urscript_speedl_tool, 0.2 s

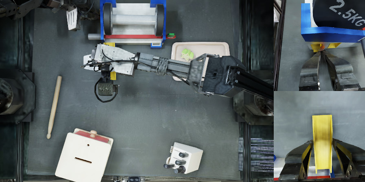R -89 822 122, 0 100 -1, -100 0 0, 40. L -140 820 306, 71 70 0, 1 -1 -100, 4. Camera 854, 1 100 3, 100 -1 0

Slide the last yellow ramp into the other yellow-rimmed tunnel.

speedl(in_tool([-0.001, -0.002, 0.003, 0.00, 0.00, 0.00]), a=5) # right
rq_move(140) # right
speedl(in_tool([0.000, 0.000, 0.000, 0.00, 0.00, 0.00]), a=5) # left
rq_move(240) # left
